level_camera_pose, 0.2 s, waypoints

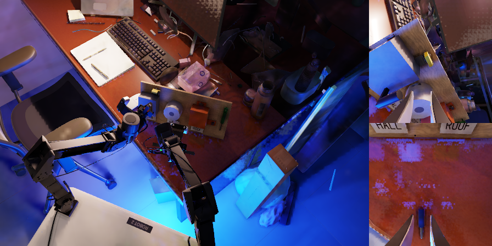R -37 1178 567, 11 91 39, 96 0 -27, 23. L -144 1052 701, 35 27 90, 49 -87 7, 23. Camera 1244, 0 86 51, 100 0 0
R491794392511591539596500473023 L464763425535527590549413507023

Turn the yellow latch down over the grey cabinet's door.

R488798386508597524596499473022 L464763428530530591536408518022
